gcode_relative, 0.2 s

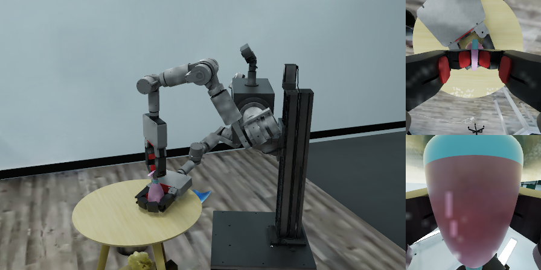R 563 312 33, 47 87 -17, -88 47 0, 0. L 514 226 156, 1 0 -100, -47 88 0, 2. Base. Camera 216 1917 983, 4 -94 -34, -100 -5 0

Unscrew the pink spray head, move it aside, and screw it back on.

T2 G91 G1 X0.0 Y-0.7 Z0.1 A0.0 B-0.1 C-19.4 S0.0
